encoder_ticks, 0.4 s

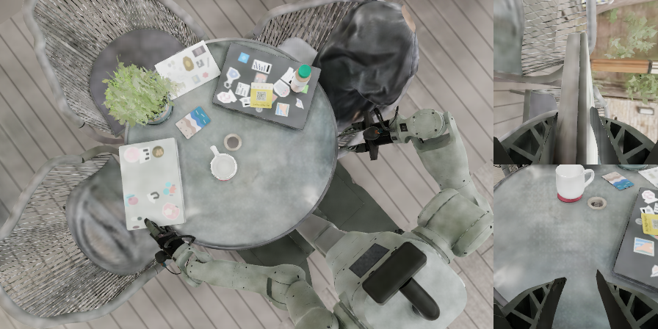R joints -124 -66 127 -132 -6 30 84, 273 -226 188, 42 61 -67, 82 -57 0, 35. L joints 80 -91 -137 -65 -69 33 -6, 519 444 28, 95 15 -27, 27 4 96, 27. Camera 378 86 1230, 4 -4 -100, -68 -74 0
643,1299,3498,551,1983,2390,3009,35,2960,1010,494,1311,1258,2419,1975,27

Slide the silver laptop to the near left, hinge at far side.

643,1299,3498,551,1983,2390,3009,36,2965,1008,493,1315,1261,2417,1975,60
